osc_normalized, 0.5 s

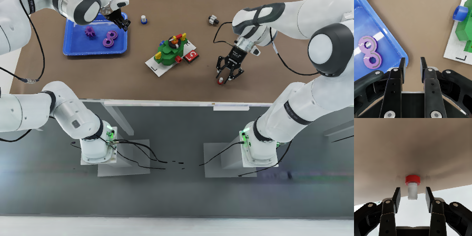R 243 -215 32, -56 43 -71, -61 -79 0, 45. L 409 253 192, 21 -13 -97, -53 -85 0, 25. Camera -281 14 1001, 31 -1 -95, 1 -100 1

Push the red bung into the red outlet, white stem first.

[0.003, 0.003, 0.000, -0.001, 0.008, 0.002, 0.87, 0.000, 0.000, 0.000, 0.000, 0.000, 0.000, 0.44]
